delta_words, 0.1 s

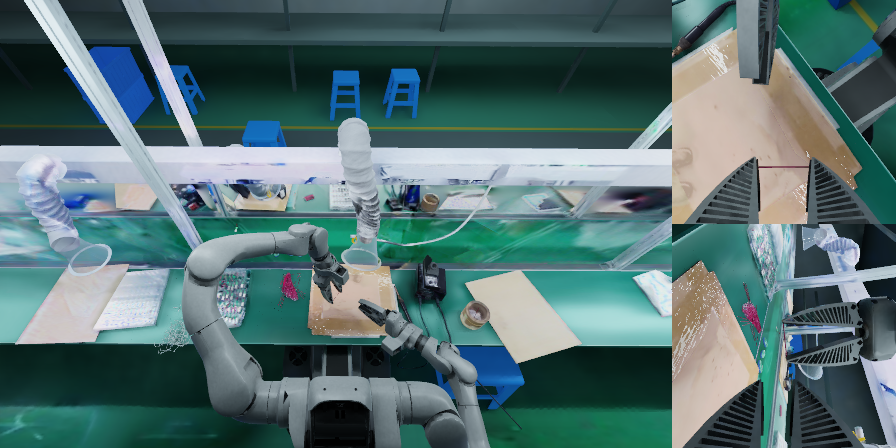R 107 1075 480, -76 18 63, -6 -98 21, 29. L 1 1067 517, 21 97 -14, -57 0 -82, 50. Camera 1214, 0 77 64, 100 0 0

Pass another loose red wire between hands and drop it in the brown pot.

R left 35 up 4 away 2 tipaway 3 ccw 3 tipright 2 open 2 L right 0 tipaway 0 close 6
